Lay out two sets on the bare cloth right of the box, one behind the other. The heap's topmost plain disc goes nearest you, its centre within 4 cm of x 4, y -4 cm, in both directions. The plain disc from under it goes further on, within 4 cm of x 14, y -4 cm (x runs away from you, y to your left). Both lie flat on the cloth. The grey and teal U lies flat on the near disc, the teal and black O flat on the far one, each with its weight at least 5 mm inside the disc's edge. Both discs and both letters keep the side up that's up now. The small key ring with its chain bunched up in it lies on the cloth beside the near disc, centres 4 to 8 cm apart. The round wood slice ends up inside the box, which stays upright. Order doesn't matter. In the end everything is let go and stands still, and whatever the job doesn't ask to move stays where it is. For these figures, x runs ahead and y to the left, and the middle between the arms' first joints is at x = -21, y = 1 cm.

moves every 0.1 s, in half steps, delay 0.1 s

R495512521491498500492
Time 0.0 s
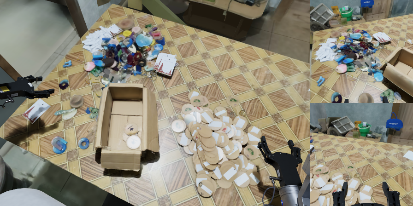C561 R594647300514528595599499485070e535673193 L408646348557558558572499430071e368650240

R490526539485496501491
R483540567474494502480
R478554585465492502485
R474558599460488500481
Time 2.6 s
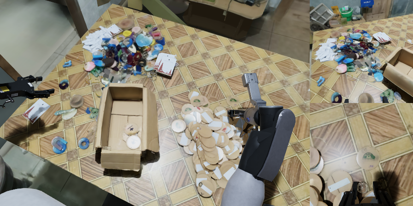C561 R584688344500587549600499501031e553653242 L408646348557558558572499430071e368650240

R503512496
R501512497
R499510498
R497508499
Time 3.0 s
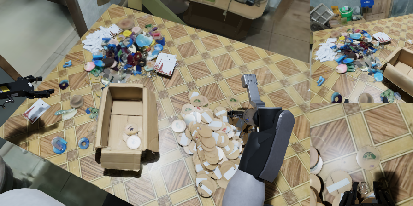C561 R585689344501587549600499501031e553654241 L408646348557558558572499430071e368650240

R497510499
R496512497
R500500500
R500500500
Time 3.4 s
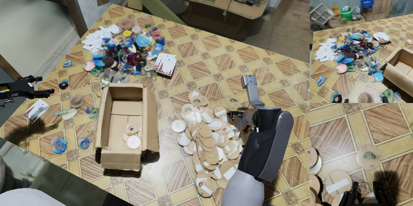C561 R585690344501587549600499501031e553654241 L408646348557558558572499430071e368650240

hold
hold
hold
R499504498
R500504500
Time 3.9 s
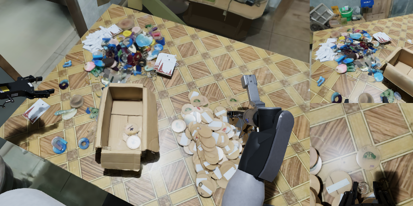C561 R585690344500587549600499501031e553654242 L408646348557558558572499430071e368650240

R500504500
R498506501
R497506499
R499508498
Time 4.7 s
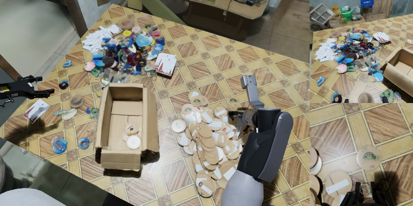C561 R585690344501587550600499501021e553654241 L408646348557558558572499430071e368650240

R500500500500500500480
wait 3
R499474498503496501490
R496448497504492503490
R495434489513476503490
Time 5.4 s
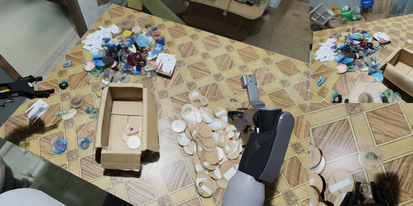C561 R584688344498586550600500503021e554654240 L408646348557558558572499430070e368650240

R488434486522462504490
R491448473522458504490
R487454471522456507490e555490449
R479458459519454506490e570478435
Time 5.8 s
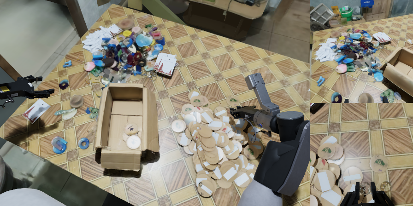C561 R579675341479577560595502531021e562653234 L408646348557558558572499430070e368650240

R479468446517454503490
R462478430512452501490
R452486419507450501490
R441494407504448500490
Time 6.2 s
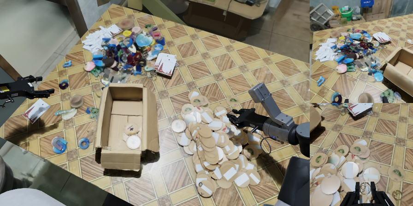C561 R570667330453568557578500563021e575647221 L408646348557558558572499430070e368650240

R437500398501450497490
R428508391498450496490
R425510388495450496490e546424441
R425514388496452493490e537430450
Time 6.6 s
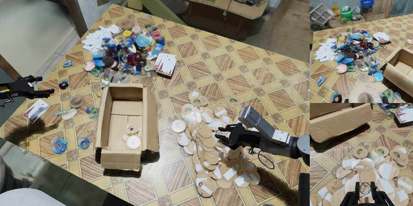C561 R554666310435566537549499587021e586636207 L408646348557558558572499430070e368650240

R428516391496454488490
R424526391495460487490
R420532392496464484490
R424548395496470475490
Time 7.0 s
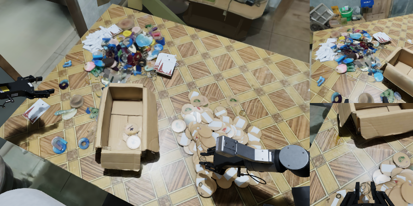C561 R539670288432572515520498598021e591625199 L408646348557558558572499430070e368650240

R423560398496476471490e508470471
R431564409495480473490e506476481
R443562419495484473490
R465554453497492486490
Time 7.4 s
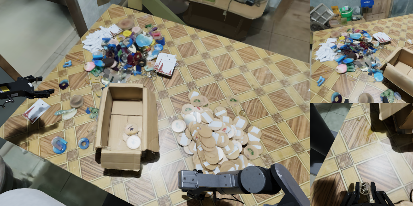C561 R525682270447584504504498600022e591622193 L408646348557558558572499430070e368650240

R481546476498496496490
R496528493497498499516
R496510497498498501516
R500502500500500500513
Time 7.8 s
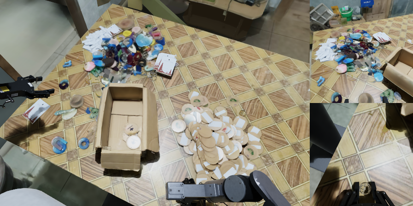C561 R522689265450587501501499600028e591623193 L408646348557558558572499430070e368650240

hold
hold
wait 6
R504476503500502500500
R507452505500504500500
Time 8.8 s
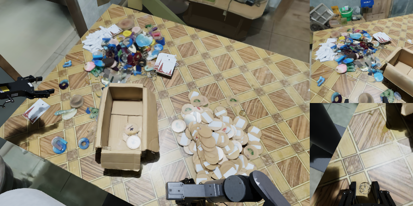C561 R522689265450587501502500600036e591622193 L408646348557558558572499430070e368650240

R540446529499522498508
R568452546495540496508
R587458557495548494513
R588460558495550496509
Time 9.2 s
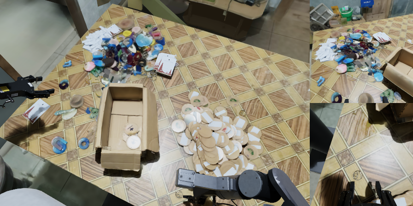C561 R530680270452587507521503598044e592619191 L408646348557558558572499430070e368650240

R578468566495552494511
R569474568494550492507
R548480577495548494508e504506543
R537486582495548494505e502512557
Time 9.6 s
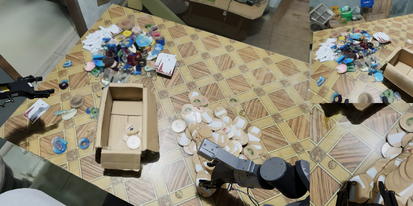C561 R546675283461590518556507583056e592618194 L408646348557558558572499430070e368650240

R524494587494546492505
R513498592494546492500
R501504594492546493500
R512504597491548487500
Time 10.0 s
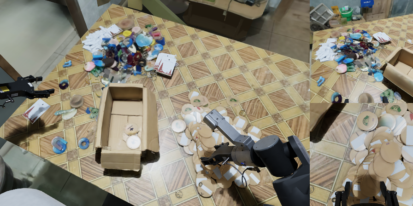C561 R549676299472593524580509559061e592618207 L408646348557558558572499430070e368650240

R516508606487554484500e484398623
R516514615484560481500e467428638
R517514604486554480500e461442626
R513512588486544482500e458450611
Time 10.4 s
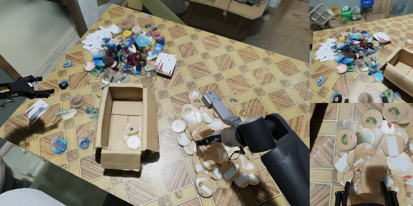C561 R549678313481595525593509537062e591607223 L408646348557558558572499430070e368650240

R509504554491526487500e469464572
R504496525499508494500
R502496508
R500498504
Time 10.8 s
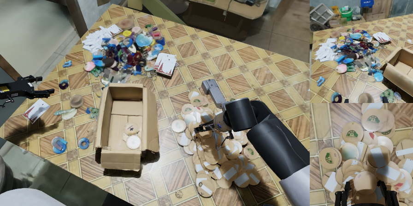C561 R550679322491597522598504522062e586602235 L408646348557558558572499430070e368650240

hold
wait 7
R500504500
R500510500
R500510500
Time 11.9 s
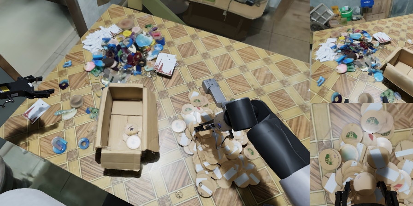C561 R550679322491597523598504521062e586601235 L408646348557558558572499430070e368650240

R499514498e496474506
R499516498e496468506
R505508497
R504506498
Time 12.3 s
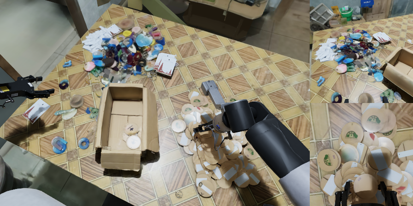C561 R550682322491597522598504521062e586599236 L408646348557558558572499430070e368650240

R502510499
R499510498e494476505
R500512496e493470508
R504504500
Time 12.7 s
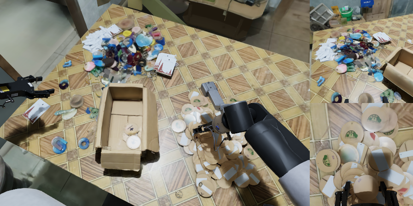C561 R550684322491597523598505521062e585597236 L408646348557558558572499430070e368650240

R502504499
R499506498
R501508497
R501508497500500500460e496484505
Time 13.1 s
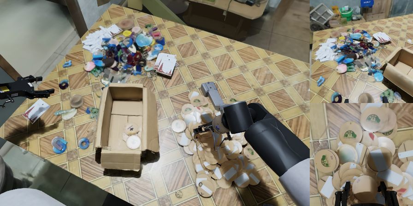C561 R550684322491597523598504521062e585594237 L408646348557558558572499430070e368650240

R499506498500500500460e496482505
R503504496499498498460
R500504496497500499460
R500500500500500500460
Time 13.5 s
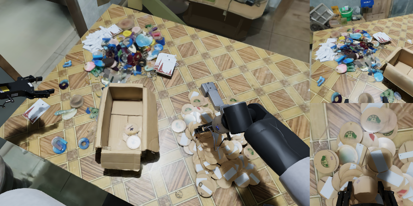C561 R550685323491597523598504522052e584593238 L408646348557558558572499430070e368650240

hold
hold
hold
hold
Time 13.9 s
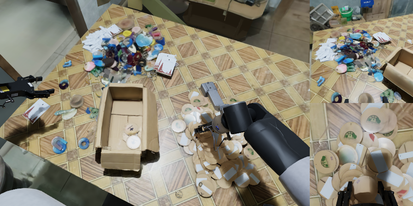C561 R550685323491597523597504522052e584592237 L408646348557558558572499430070e367649239

R496478493500498500490 L499514476495504507500
R492454488501494502490 L500528451489508514500
R473454469506476504490 L496550417482516527500
R453468448510458506490 L494568395475520535500e452416428
R440484427509452509490e523486443 L492580387471520540500e449398432
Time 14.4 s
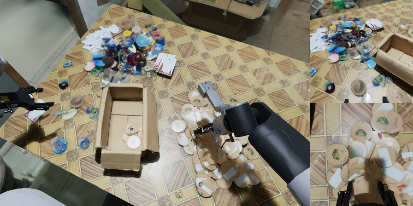C561 R546678318487596524594504534052e586590233 L408653336554570548566501425070e364643233

R440486427510450511490e519486445 L490590384466522544500
R443492424509450509490 L492588392468522543500
R444496425508450507490 L497582401469520540500
R441502424507450505490 L499562424477516530500e471420506
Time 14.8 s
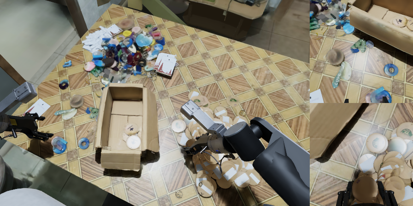C561 R534676303471593523574506567052e590588222 L406670315534591524554502416070e356626224

R441506424507450505490 L503548445481512521500e478428514
R441512424507448505490 L496526471488506513500
R442518426506448504490e505516488 L501508488496504505500
R441522424504450503490e504520498
